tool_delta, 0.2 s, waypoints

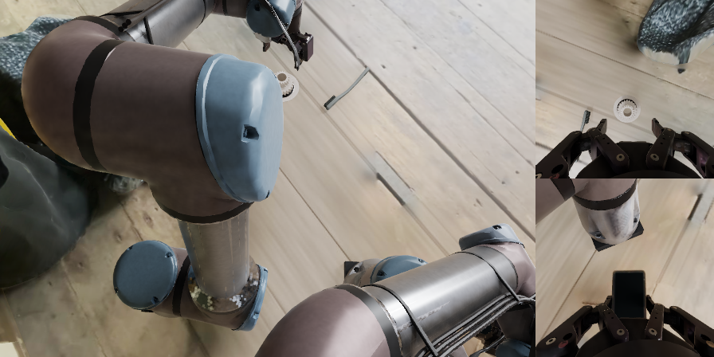R 432 805 -22, -9 99 4, 45 0 89, 69. L 21 731 583, 0 100 -1, -83 0 56, 87. Camera 859, -2 94 34, 100 2 0

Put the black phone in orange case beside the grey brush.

R500500495500500500460 L500500494500499500501
